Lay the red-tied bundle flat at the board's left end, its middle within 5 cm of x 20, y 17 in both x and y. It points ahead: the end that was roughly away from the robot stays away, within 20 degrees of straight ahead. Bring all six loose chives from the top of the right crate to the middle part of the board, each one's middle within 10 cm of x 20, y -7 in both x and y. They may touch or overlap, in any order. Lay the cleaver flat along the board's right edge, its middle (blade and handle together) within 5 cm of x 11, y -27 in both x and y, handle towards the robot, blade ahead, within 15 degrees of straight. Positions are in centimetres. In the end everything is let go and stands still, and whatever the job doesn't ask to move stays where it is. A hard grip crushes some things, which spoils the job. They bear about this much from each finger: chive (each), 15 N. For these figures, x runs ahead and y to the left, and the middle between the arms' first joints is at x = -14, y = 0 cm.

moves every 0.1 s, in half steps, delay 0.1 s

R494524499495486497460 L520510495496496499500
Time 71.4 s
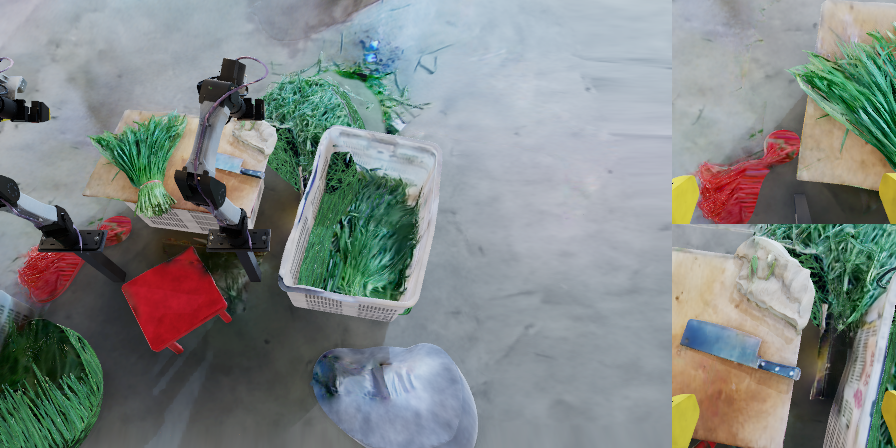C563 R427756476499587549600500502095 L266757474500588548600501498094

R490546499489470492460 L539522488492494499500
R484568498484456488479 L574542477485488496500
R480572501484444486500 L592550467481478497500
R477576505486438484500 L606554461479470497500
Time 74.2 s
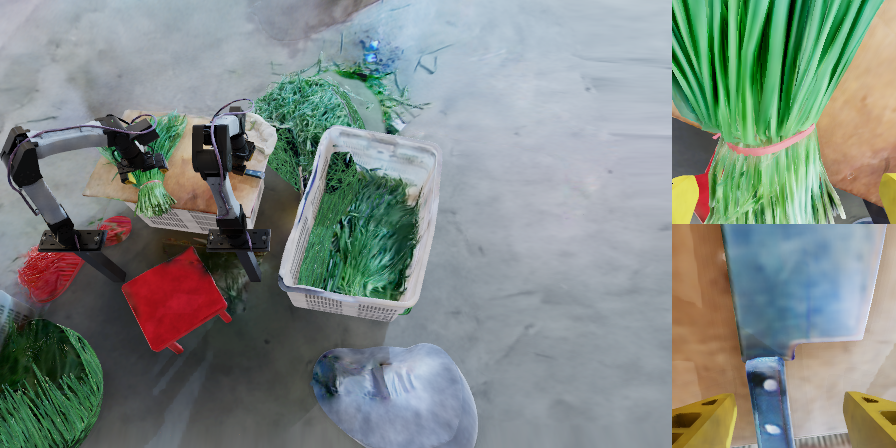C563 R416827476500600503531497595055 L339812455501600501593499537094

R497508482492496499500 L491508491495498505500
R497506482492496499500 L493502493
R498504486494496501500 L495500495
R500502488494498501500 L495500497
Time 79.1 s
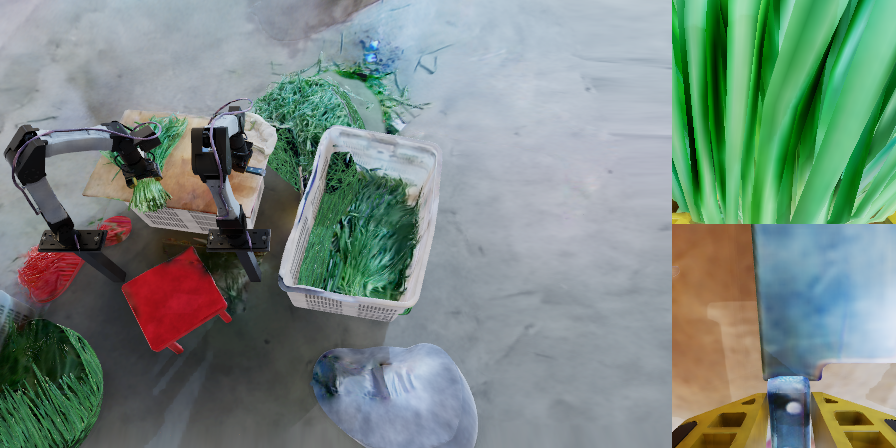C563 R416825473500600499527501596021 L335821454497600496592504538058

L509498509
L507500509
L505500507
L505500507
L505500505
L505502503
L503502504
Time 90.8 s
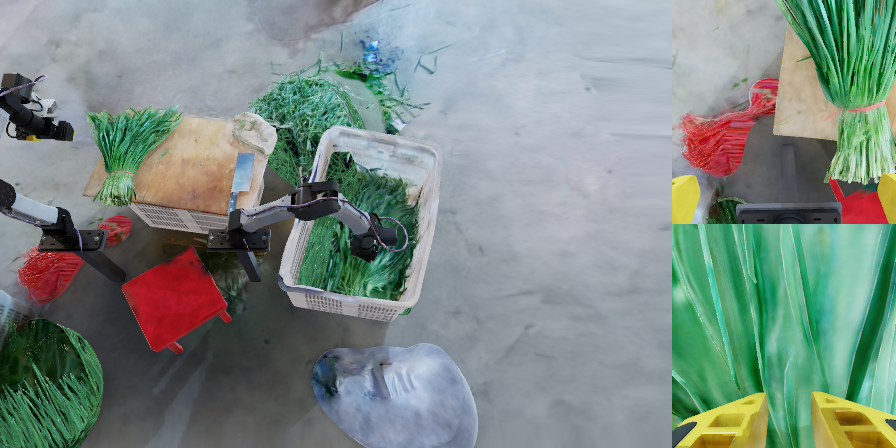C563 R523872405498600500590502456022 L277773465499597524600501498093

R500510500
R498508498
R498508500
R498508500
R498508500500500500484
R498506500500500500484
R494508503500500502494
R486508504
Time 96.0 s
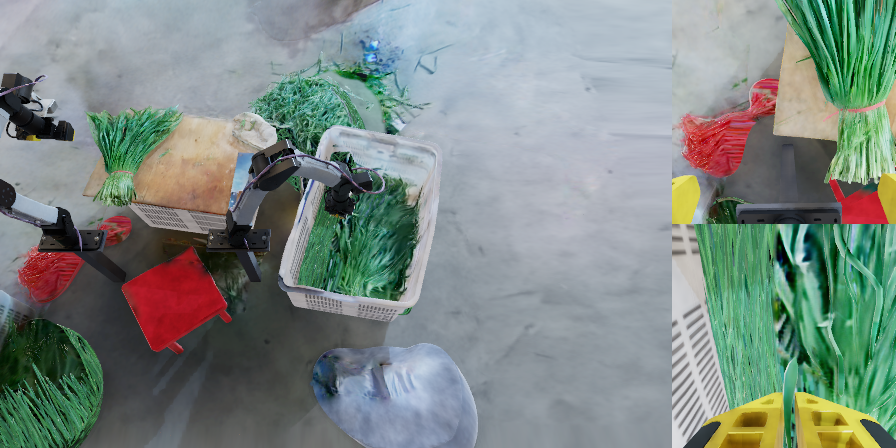C563 R499837433498600499596502473005 L277773465499597524600501498093

R396414596500494498500
R390418592500494500500
R379428584500496500500
R374434579500498500500
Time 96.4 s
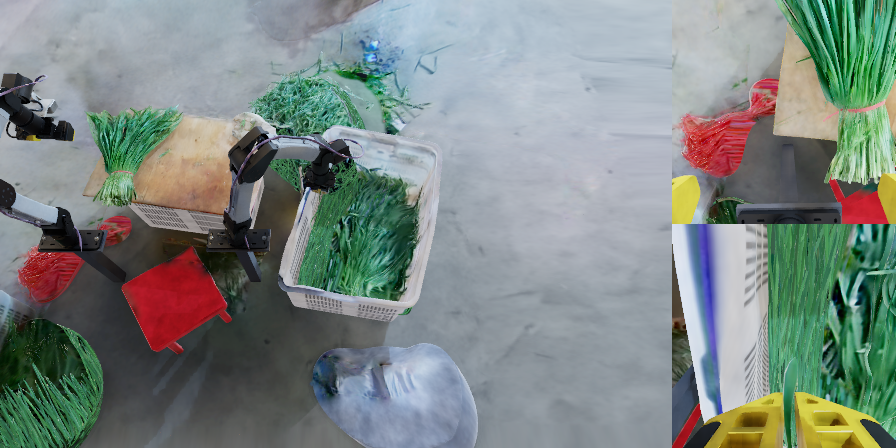C563 R483827452499600499599501484005 L277773465499597524600501498093

R367444571
R364450568500508500500
R361460560500510498500
R361466556502512498500
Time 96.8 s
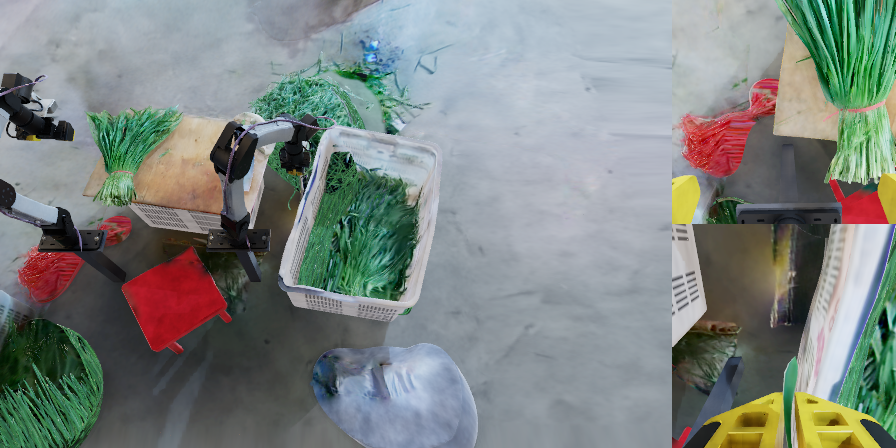C563 R461820466499600498600501491005 L277773465499597524600501498093

R357474549502514498500
R357478547504516497500
R359482546504516497500
R359482548504516497500
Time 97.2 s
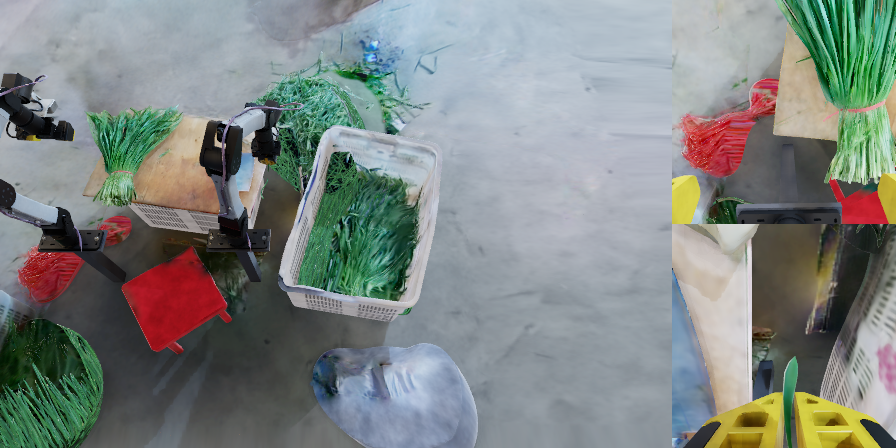C563 R436819475499600496600501494005 L277773465499597524600501498093

R362484552506516497500
R361484562506516497500
R362486566506516499500
R362486566506516499500
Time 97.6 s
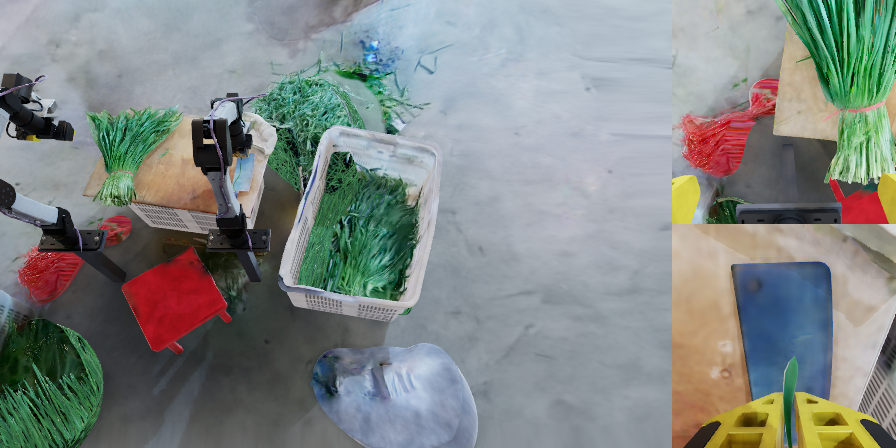C563 R411819483500600496600500495005 L277773465499597524600501498093

R362486564506516499500
R361486562504514497500
R359486560504514497500
R361488558502512498500
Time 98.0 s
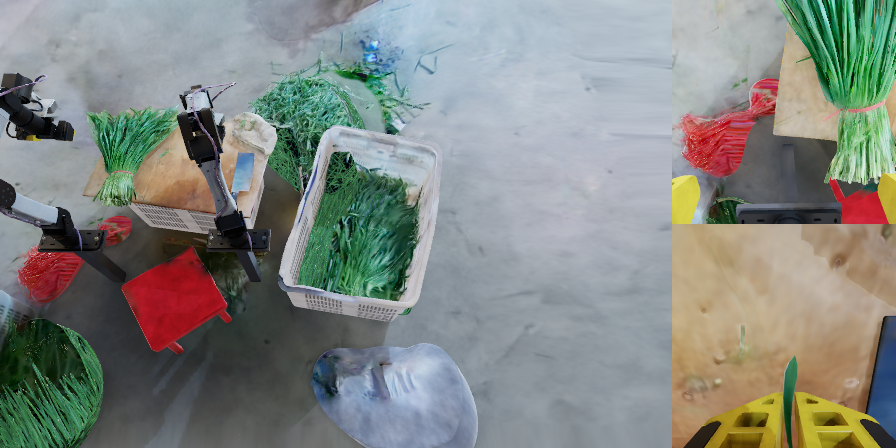C563 R386820493500600498600500495005 L277773465499597524600501498093

R376502548502512498500
R388516538502510498500
R420528521499510496500
R441534514499510496500
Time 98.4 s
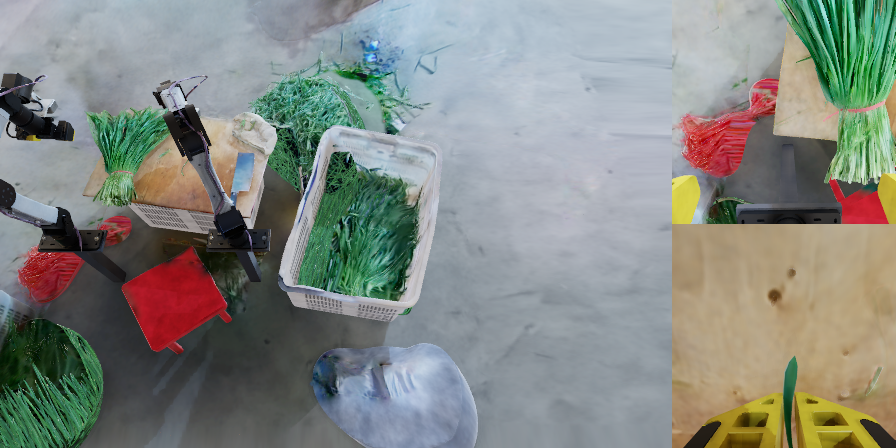C563 R363824501499600498600501494005 L277773465499597524600501498093

R465528509502510498500
R475520512504508499500
R482510515506506501500
R480508519508506501500
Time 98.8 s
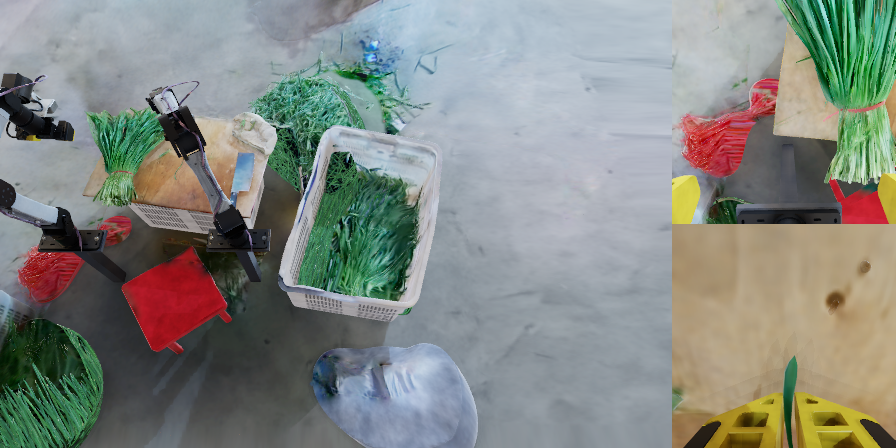C563 R357831500501600494600499492005 L277773465499597524600501498093

R485502520508504501500
R487494520508504501500
R491488521510502503500
R493486521510502503500
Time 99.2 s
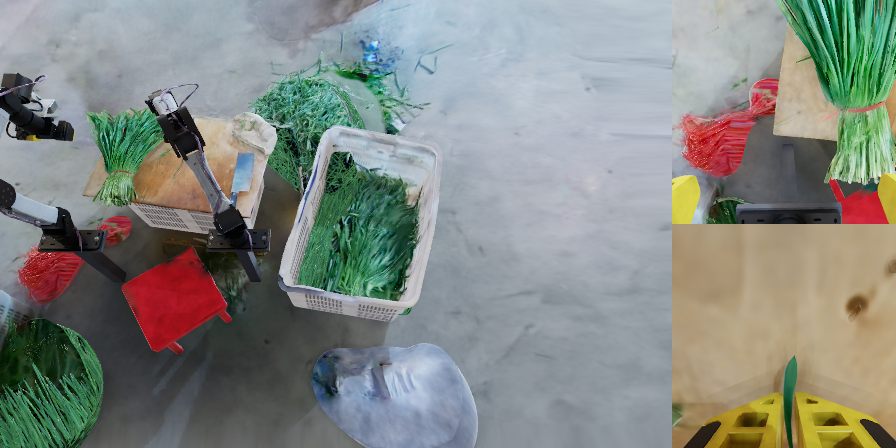C563 R356833500501600494600498491005 L277773465499597524600501498093

R495486519508502501500
R494486517508502501500
R496486515508502501500
R499490510
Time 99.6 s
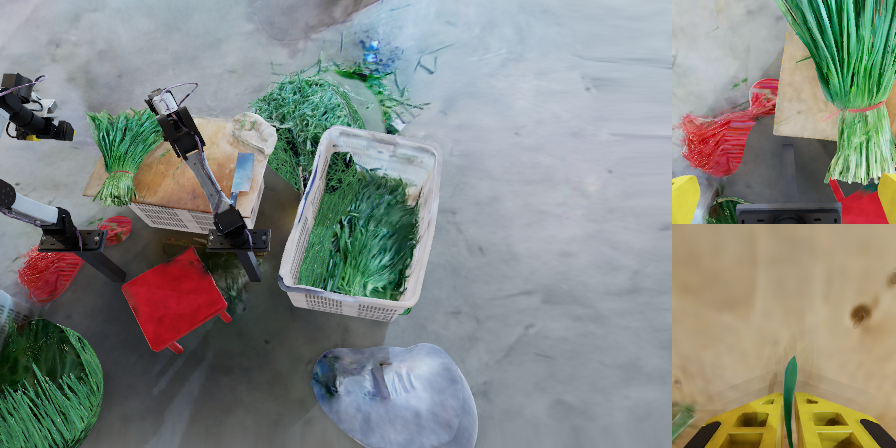C563 R355832501500600496600500490005 L277773465499597524600501498093

R501492506
R501494506
R501494504
R501494504
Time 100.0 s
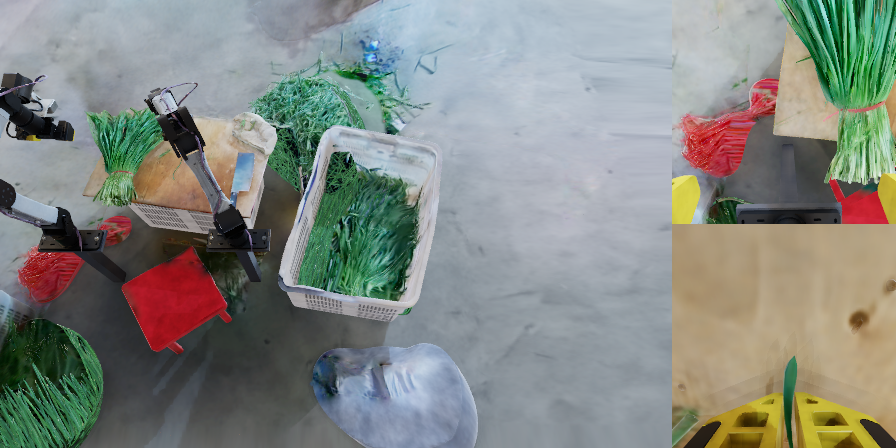C563 R355832502500600497599499490005 L277773465499597524600501498093

R498494502
R498494502
R498494500
R498494500
R498494500
R500494500
R500494502
R500494502
R500494502
R500494502
R500494502
R500494500
R500494500
R500496500
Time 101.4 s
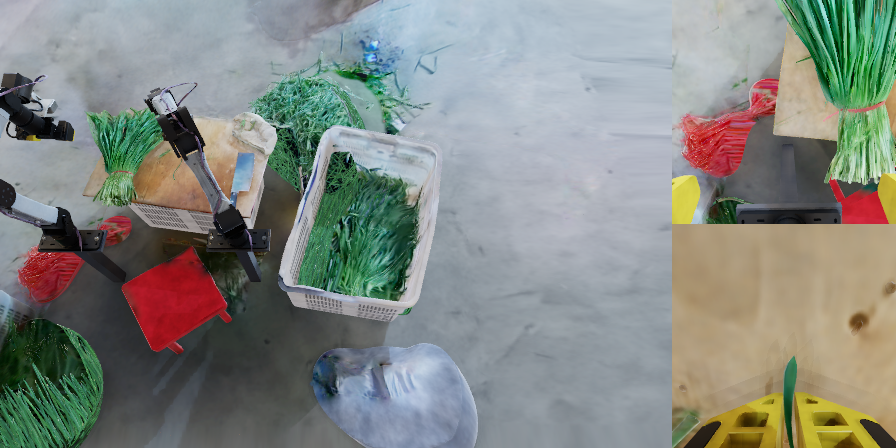C563 R355832502501600498599499490005 L277773465499597524600501498093

hold
hold
hold
hold
R500502500498500500519
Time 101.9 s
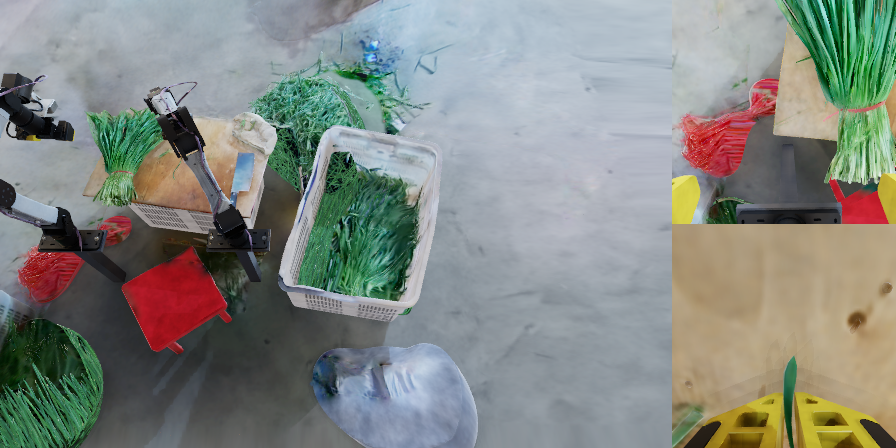C563 R355831502500600499599500490005 L277773465499597524600501498093

R502502500498500500519
R500502500498500500511
hold
hold
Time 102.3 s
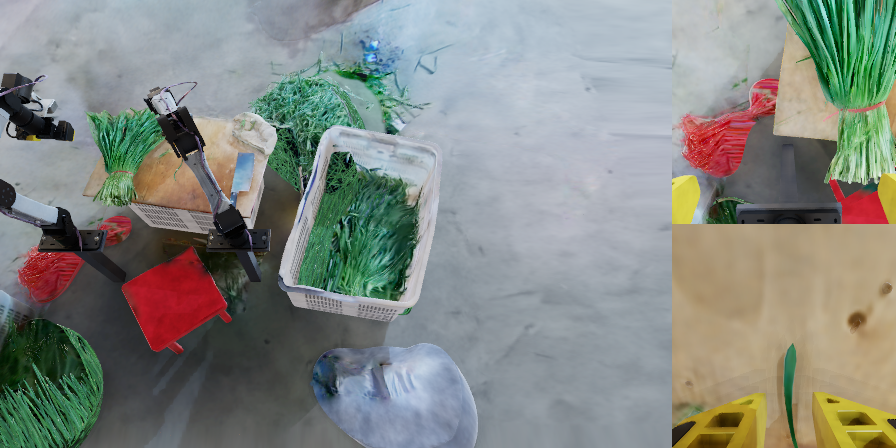C563 R355831503500600499599500490023 L277773465499597524600501498093

R502504498
R507478495498502498500
R513450494498504498500
R550426481499510496500
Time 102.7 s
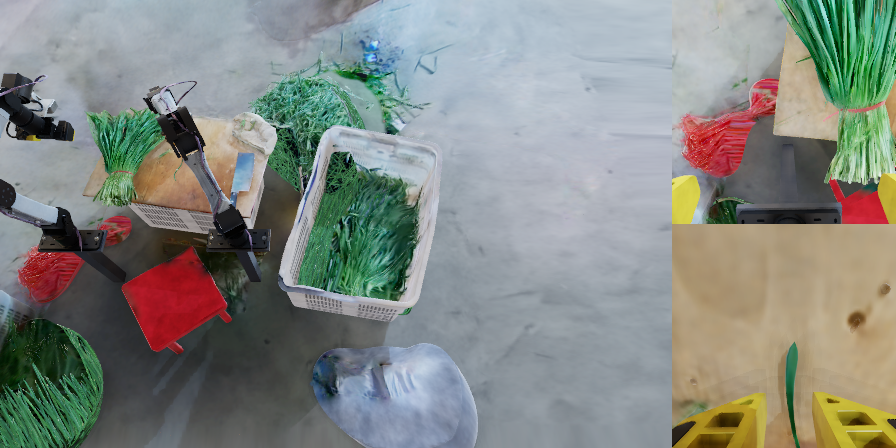C563 R354830503500600499599500490023 L277773465499597524600501498093

R584408468502514498500
R630428449501518496500
R657458439501518494500
R663494436501516494500
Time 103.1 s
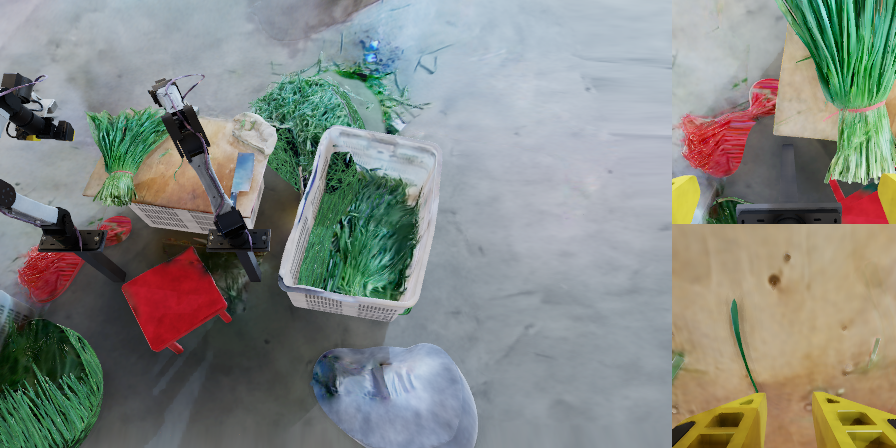C563 R367817497500600499598500482023 L277773465499597524600501498093

R657512441503510493500
R650512448507508495500
R649506453511506494500
R651504452511506494500
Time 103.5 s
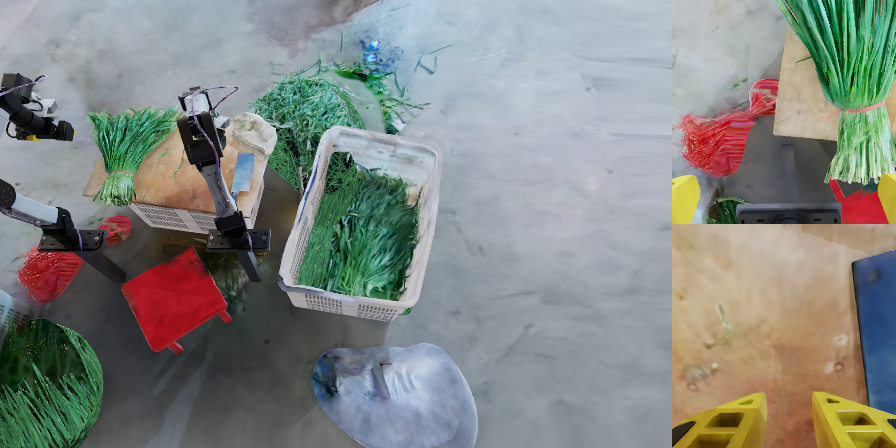C563 R394816485502600497596497471023 L277773465499597524600501498093

R652504450509504495500
R654508448507502493500
R654510444505502493500
R653510440503500492500
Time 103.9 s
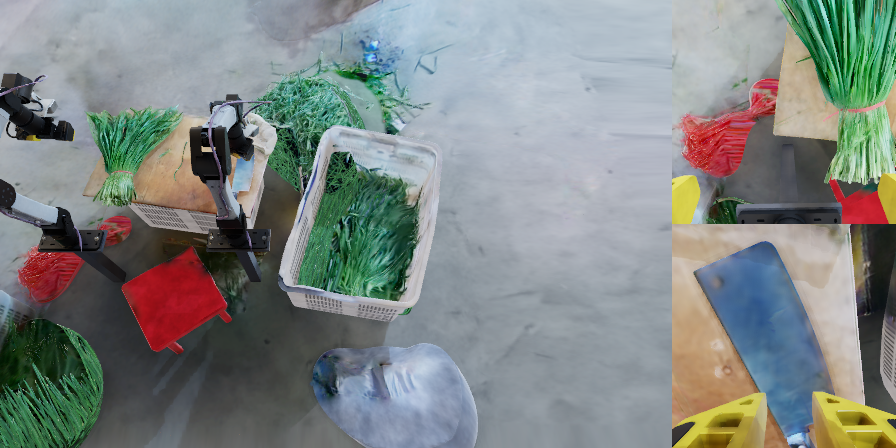C563 R419815476502600501592498461023 L277773465499597524600501498093

R651510438503498492500
R651512436503496492500
R648516433501496494500
R645522429501496494500
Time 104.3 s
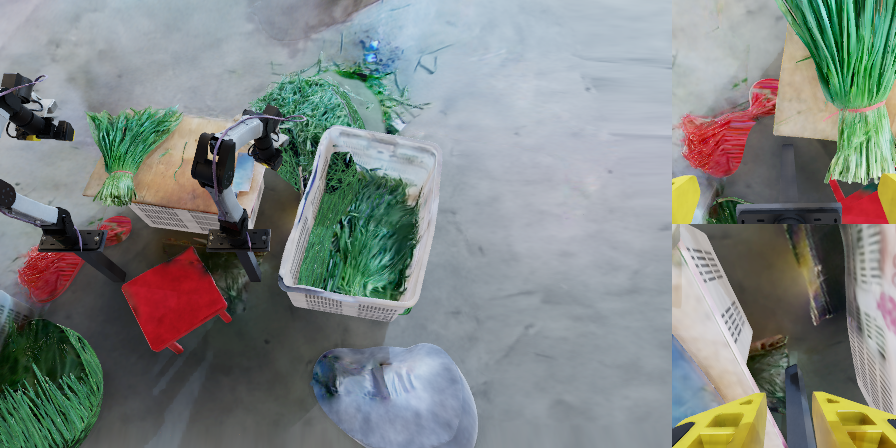C563 R445815466504600503588497452023 L277773465499597524600501498093

R643528427501496494500
R637538424501494496500
R635548424500494498500
R632556423500494498500
